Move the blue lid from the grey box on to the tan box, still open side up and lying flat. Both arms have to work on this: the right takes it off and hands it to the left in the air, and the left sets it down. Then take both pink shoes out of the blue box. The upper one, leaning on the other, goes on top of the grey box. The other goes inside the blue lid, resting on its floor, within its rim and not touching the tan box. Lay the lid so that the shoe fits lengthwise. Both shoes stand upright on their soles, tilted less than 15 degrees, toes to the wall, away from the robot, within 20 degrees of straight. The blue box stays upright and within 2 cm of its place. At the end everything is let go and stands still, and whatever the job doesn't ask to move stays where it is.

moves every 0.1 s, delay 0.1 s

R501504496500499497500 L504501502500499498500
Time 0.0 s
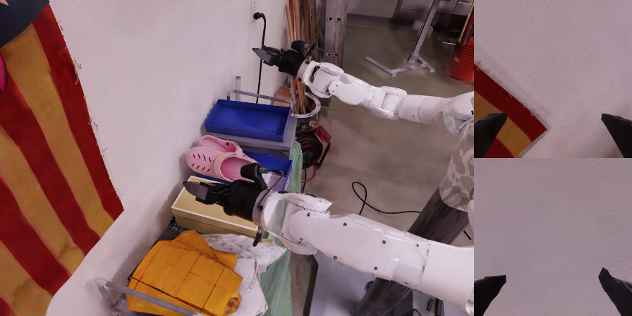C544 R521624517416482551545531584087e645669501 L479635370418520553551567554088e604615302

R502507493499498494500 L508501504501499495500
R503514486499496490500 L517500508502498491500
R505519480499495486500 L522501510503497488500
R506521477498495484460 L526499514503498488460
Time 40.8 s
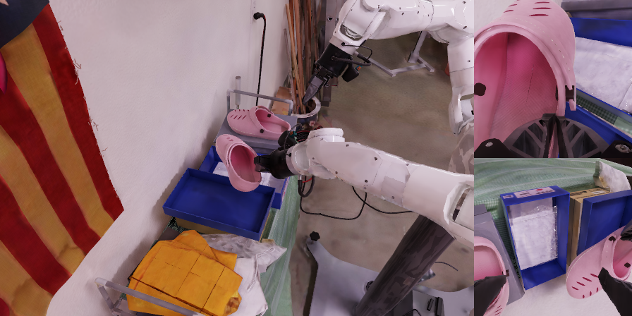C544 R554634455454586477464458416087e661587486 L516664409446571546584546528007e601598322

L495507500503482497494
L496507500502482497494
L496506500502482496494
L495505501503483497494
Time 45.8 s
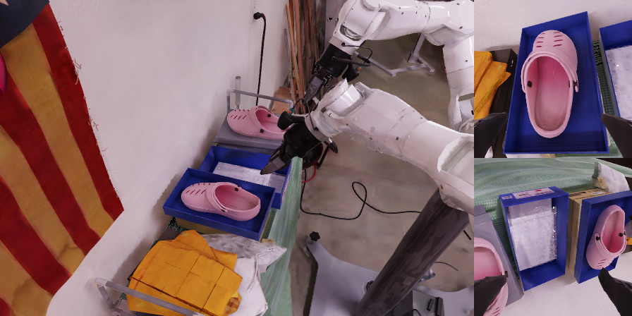C544 R554634455454586477465458417087e660590489 L522653403435576501536530588087e602591335

hold
hold
hold
hold
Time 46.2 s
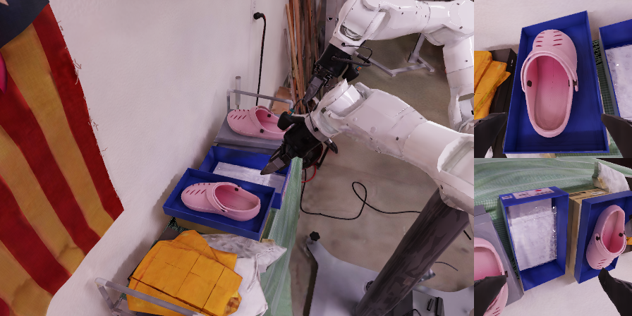C544 R554634455454586477465458417087e660590489 L523653403436576501536530588087e602591335

hold
hold
hold
hold
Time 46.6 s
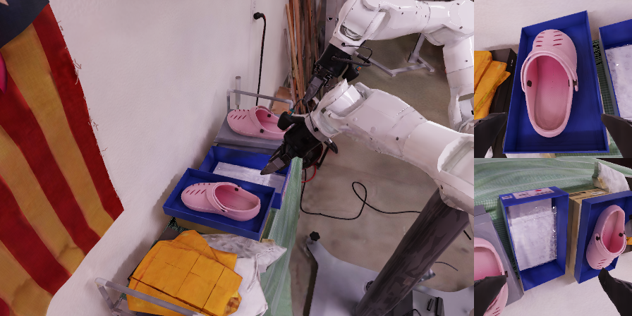C544 R554634455454586477465458417087e660590489 L523653403436576501536530588087e602591335

done
